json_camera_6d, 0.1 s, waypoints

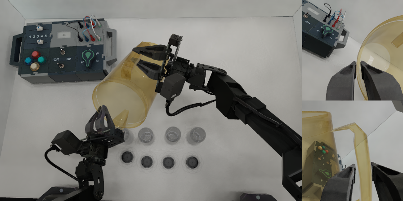R -36 -114 575, -94 -33 10, 22 -78 -58, 21. L -134 26 629, 0 -86 52, 81 -30 -51, 7. Camera 835, -4 -26 -96
{"right": {"position": [-0.036, -0.114, 0.575], "rotation": [-0.270, 0.527, -0.806, 0.216, -0.783, -0.584], "gripper": 0.021}, "left": {"position": [-0.134, 0.026, 0.629], "rotation": [-0.591, -0.420, -0.688, 0.806, -0.304, -0.507], "gripper": 0.007}}

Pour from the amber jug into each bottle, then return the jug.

{"right": {"position": [-0.025, -0.121, 0.610], "rotation": [-0.252, 0.403, -0.880, 0.236, -0.856, -0.459], "gripper": 0.000}, "left": {"position": [-0.129, 0.022, 0.628], "rotation": [-0.560, -0.522, -0.643, 0.828, -0.360, -0.430], "gripper": 0.000}}
